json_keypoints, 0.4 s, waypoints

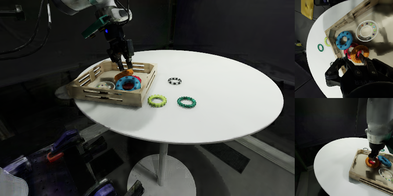R 483 188 77, 1 -40 -92, -18 90 -39, 51. Camera 167 -317 291, 55 64 -53, 75 -66 -2
{"arm": {"points": [481.0, 235.3, 186.7, 489.2, 155.7, 90.5, 476.3, 219.6, 62.6]}}

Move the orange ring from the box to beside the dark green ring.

{"arm": {"points": [484.8, 230.8, 166.9, 492.9, 151.7, 70.4, 481.0, 215.2, 42.9]}}
